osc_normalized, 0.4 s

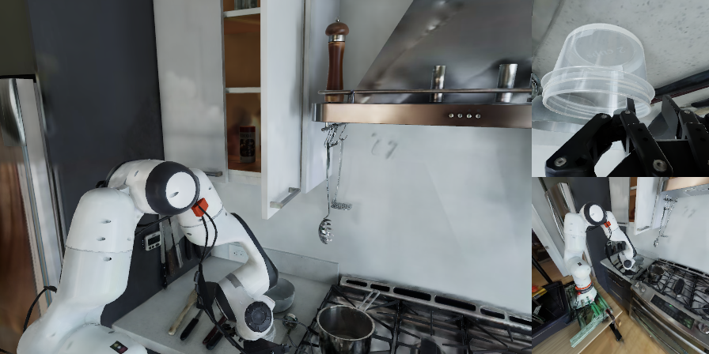R 519 12 73, 54 49 -68, -71 70 -5, 35. Camera -279 -543 823, 84 49 -23, 51 -86 0

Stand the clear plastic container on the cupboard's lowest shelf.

[0.008, 0.004, -0.013, 0.000, 0.000, 0.000, 0.22]
